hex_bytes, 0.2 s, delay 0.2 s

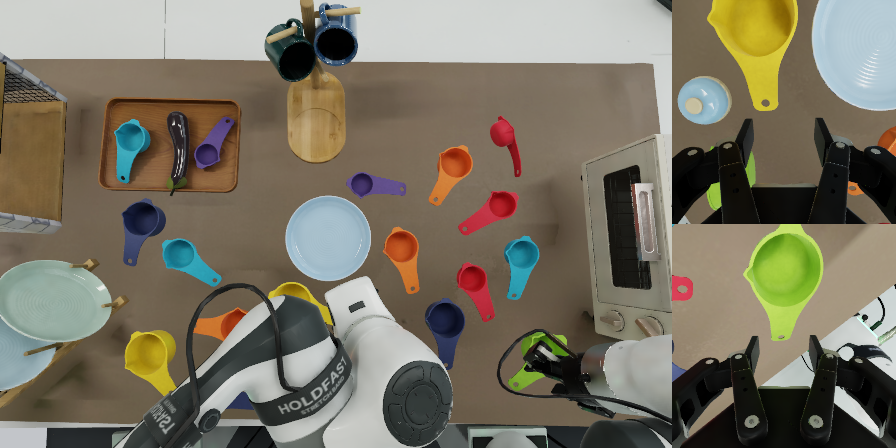R 383 653 -210, -1 95 -30, 72 -20 -66, 54. L 16 644 -96, -16 99 7, 41 0 91, 55. Camera 753, 0 99 11, 100 0 0

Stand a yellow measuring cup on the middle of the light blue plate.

7E380B8357FE7F781864680F7F48118088087D9607
